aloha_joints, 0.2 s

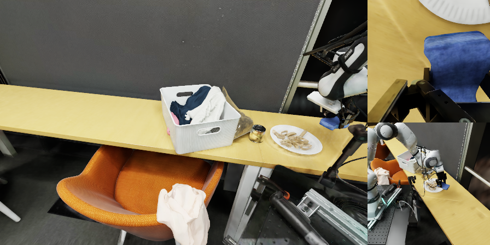R joints -35 30 -30 -120 -11 154 74, 221 -584 114, -22 -27 -94, 82 -58 -2, 63. Camera 309 389 548, 53 -64 -55, -76 -65 3
[-0.619, 0.532, -0.527, -2.091, -0.194, 2.691, 1.293, 0.71]

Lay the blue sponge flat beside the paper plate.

[-0.743, 0.686, -0.470, -1.985, -0.136, 2.773, 1.240, 0.27]
